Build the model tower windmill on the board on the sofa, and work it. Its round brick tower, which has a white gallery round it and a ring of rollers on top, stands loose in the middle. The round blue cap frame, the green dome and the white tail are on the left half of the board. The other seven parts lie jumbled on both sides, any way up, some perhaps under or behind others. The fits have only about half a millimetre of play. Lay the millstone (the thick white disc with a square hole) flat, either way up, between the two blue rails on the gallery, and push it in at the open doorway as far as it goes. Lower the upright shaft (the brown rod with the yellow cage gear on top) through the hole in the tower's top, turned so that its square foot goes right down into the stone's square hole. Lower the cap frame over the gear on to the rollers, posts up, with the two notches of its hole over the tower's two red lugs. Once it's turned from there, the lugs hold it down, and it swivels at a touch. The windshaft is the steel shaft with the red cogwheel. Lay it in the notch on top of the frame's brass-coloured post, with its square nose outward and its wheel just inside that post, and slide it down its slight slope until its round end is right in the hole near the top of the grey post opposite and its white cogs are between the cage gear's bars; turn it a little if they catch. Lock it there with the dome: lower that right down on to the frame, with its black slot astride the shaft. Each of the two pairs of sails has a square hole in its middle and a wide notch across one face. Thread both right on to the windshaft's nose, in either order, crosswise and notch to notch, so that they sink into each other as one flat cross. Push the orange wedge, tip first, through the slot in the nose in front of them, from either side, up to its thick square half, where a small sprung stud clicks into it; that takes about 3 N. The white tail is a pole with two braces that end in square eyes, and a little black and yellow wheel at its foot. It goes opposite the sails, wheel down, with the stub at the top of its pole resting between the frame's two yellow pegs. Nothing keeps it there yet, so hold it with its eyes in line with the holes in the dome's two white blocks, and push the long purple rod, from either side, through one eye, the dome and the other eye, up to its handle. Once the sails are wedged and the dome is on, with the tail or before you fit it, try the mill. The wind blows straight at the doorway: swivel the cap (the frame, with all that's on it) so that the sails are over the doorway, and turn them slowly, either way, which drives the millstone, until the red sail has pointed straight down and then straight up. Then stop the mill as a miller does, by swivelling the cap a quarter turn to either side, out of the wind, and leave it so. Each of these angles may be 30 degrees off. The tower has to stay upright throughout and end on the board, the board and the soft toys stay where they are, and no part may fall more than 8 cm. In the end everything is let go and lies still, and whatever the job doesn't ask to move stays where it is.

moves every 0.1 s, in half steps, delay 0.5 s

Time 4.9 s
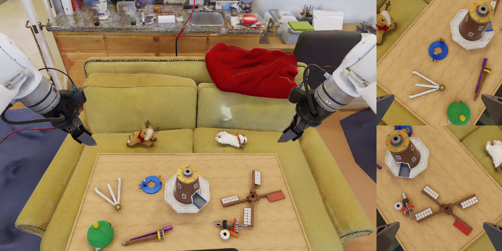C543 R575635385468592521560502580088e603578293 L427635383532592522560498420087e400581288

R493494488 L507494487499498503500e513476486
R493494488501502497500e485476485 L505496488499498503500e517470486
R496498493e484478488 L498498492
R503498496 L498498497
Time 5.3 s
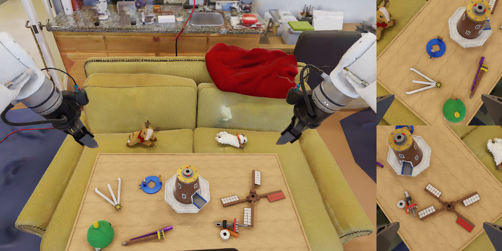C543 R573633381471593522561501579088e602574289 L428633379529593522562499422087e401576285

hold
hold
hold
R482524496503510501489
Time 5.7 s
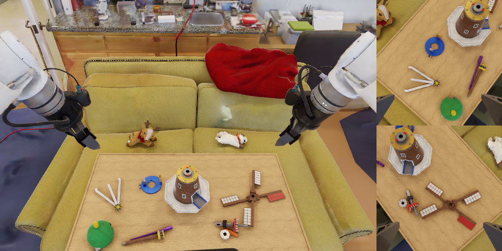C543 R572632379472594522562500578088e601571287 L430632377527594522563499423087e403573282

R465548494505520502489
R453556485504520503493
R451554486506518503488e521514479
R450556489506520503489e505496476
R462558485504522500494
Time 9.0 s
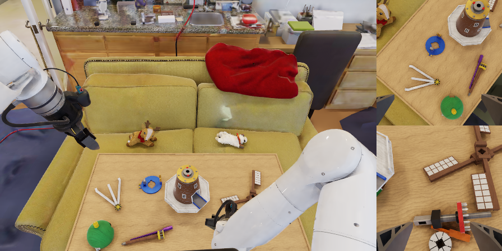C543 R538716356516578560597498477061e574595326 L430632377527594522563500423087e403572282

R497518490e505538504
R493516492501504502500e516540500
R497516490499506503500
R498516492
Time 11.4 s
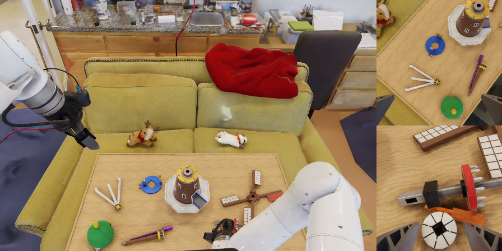C543 R538736353518577562596499473048e579624328 L430632377527594522563500423087e403572282

R500500500500500500465
R500500500500500500465
hold
hold
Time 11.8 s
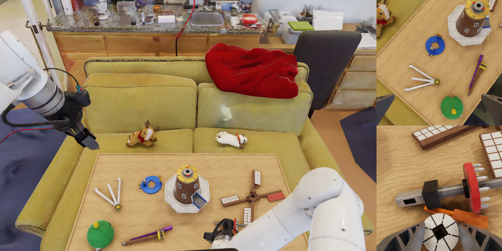C543 R538738354518577562596499472035e581627327 L430632377527594522563500423087e403572282

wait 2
R495456507501492502490
R491410517501486502490
R485418538501474502490
R476448552501464502490e555456467
R483466551503464501490e552468466
R481470547503464501490
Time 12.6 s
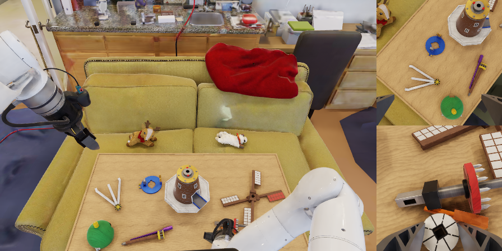C543 R538737354518577562596499473036e582625326 L430632377527594522563500423087e403572282

R480474546502462499490
R483474548502464499490
R481478545503464501490
R478482542503464501490e521484479
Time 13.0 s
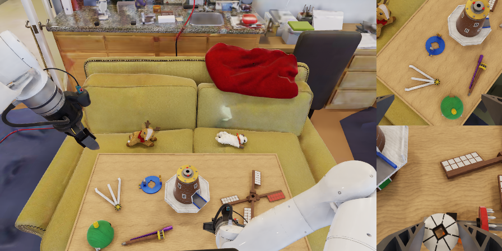C543 R534725361504577563600500495036e591614322 L430632377527594522563500423087e403572282

R476490539502464499490e513490486
R471492539502464499490
R471492539503466501490
R475496532502470499490
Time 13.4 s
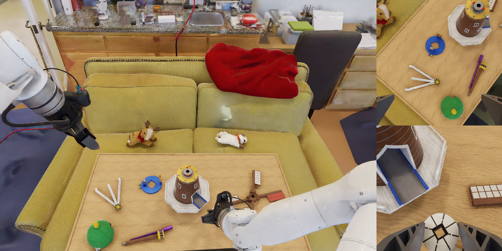C543 R528720369485577562597500523036e597608316 L430632377527594522563500423087e403572282

R481500524502476499490
R483500519502480499490
R488502516500486500490
R489502513500488500490
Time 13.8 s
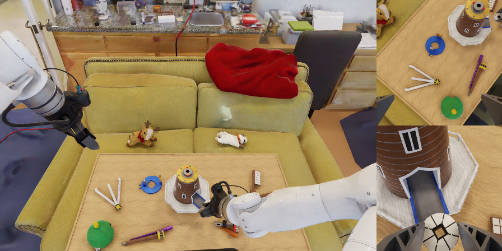C543 R521718375468577556587501549036e599606314 L430632377527594522563500423087e403572282

R491502512502490499490
R489502509501490497490
R487502510499488498490
R487500510500490500490e497508504
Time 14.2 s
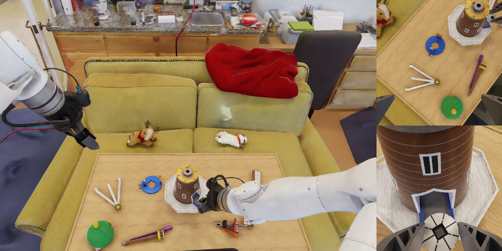C543 R517718380459576550578500563036e597604316 L430632377527594522563500423087e403572282

R495500507e504510500
hold
hold
hold
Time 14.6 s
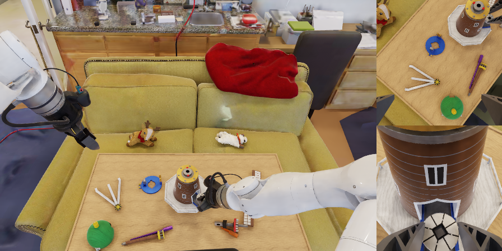C543 R515719381456577547573500569036e595604317 L430632377527594522563500423087e403572282

hold
hold
hold
R500508500
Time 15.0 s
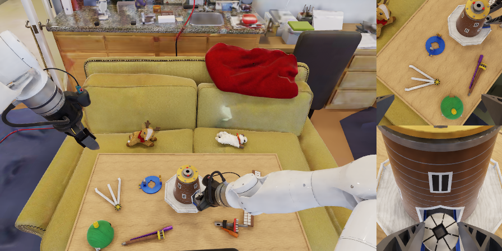C543 R514719382455577545571500571036e595605318 L430632377527594522563500423087e403572282

R500514500499500498490
R499518498
R497510499
R500510500499500498490
R500512500
R500516500498500497490
R500514500
R498506501
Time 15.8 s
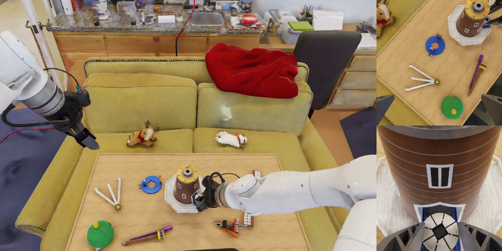C543 R514721382455577545571500571036e594606319 L430632377527594522563500423087e403572282

hold
hold
hold
R498504501
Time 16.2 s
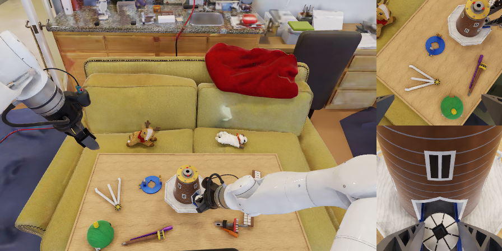C543 R514724382456578544570499571036e593607320 L430632377527594522563500423087e403572282

R498506501
R500508500
R500508500
R500504500
R500500500
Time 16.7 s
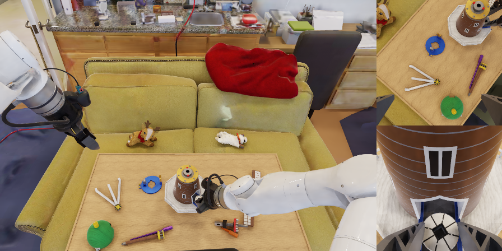C543 R514724382457579544570499571036e592608320 L430632377527594522563500423087e403572282

hold
hold
hold
R500500500500500500514
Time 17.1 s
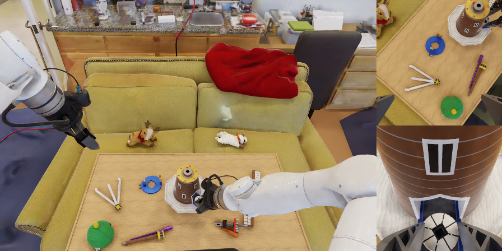C543 R514725382456578544571499571036e592608320 L430632377527594522563500423087e403572282

R500500500500500500508
R500500500500500500506
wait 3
R507498492510500510500
R515496485521500521500
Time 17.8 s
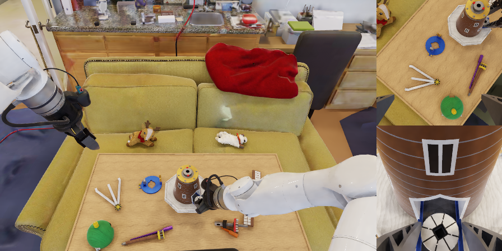C543 R514725382456578544571499571044e592609320 L430632377527594522563500423087e403572282

R531508469520502523500
R526508469517500523500
R520508478510500513500
R515506482508502510500
R509498488511500512500
R515506482510500513500
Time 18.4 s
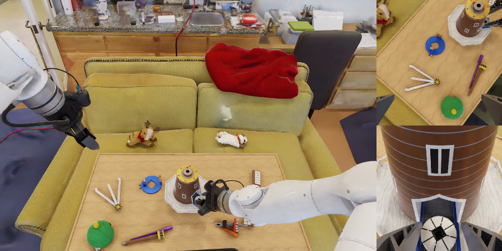C543 R514723382449568552570498571043e597611317 L430632377527594522563500423087e403572282

R517506486509502511500
R511508491508502510485
R505510497507500508485
R503512498507500508477
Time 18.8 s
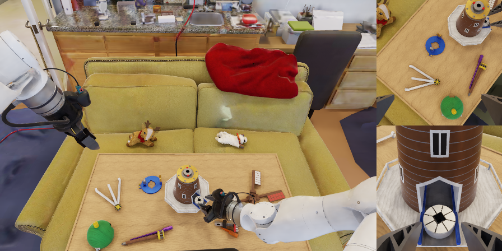C543 R517723379442556558570499571043e603616313 L430632377527594522563500423087e403572282

R500508500508500510485e502530495
R499508498508500510478e502530495
R503508501509502509485
R503508501505502504500
